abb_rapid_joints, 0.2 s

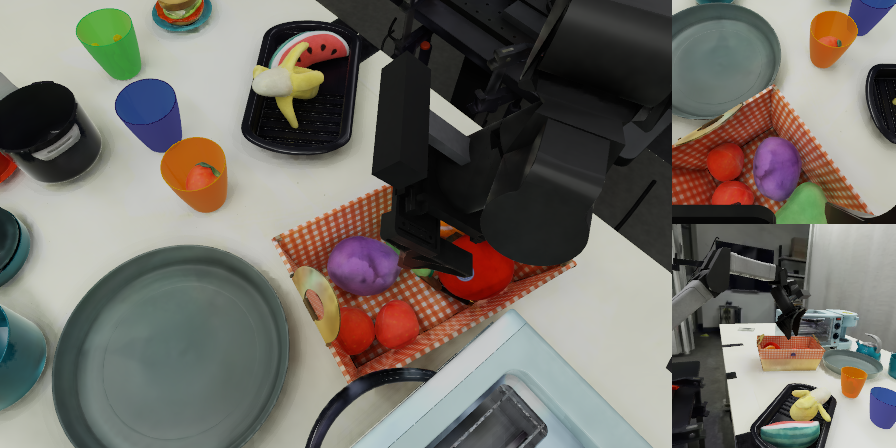R joints 22 140 135 -72 37 65, 498 128 137, 41 -48 -78, -74 -67 3, 73. Camera 698 233 556, -31 -34 -89, -75 66 1
MoveAbsJ [22.2,139.9,135.4,-71.6,36.8,64.8], vmax, fine, tool0;
g_MoveTo 73.4;

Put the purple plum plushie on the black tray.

MoveAbsJ [22.9,144.8,143.0,-75.7,39.2,67.7], vmax, fine, tool0;
g_MoveTo 73.6;
